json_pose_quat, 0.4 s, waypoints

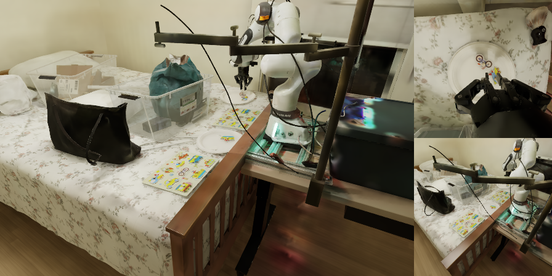R 407 -552 85, -3 -10 -99, -99 14 1, 28. Camera -228 1201 718, 41 -77 -49, -88 -47 0
{"arm": {"position": [0.407, -0.552, 0.085], "rotation": [0.045, 0.657, -0.752, 0.030], "gripper": 0.028}}

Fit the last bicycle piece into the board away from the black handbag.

{"arm": {"position": [0.426, -0.583, 0.077], "rotation": [0.032, 0.647, -0.761, 0.023]}}
